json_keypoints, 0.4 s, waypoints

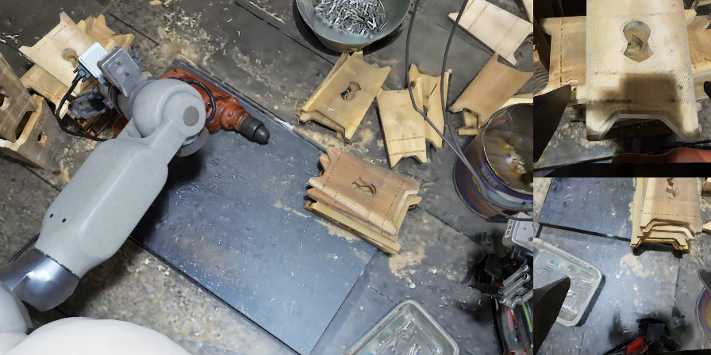R 441 -140 242, -14 52 -84, 97 26 0, 100. L 365 541 164, 10 76 -64, 99 -13 -1, 100. Camera 114 5 1186, 25 17 -95, 57 -82 0
{"right": {"points": [457.9, -203.0, 342.9, 383.1, -156.2, 241.8, 499.2, -124.7, 242.1]}, "left": {"points": [353.7, 449.9, 240.5, 425.2, 533.3, 163.3, 305.7, 549.2, 164.0]}}

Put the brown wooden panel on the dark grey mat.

{"right": {"points": [457.8, -202.9, 343.0, 382.5, -156.2, 241.8, 499.7, -124.5, 242.1]}, "left": {"points": [345.9, 426.5, 274.0, 432.0, 492.1, 194.3, 317.3, 530.8, 194.2]}}
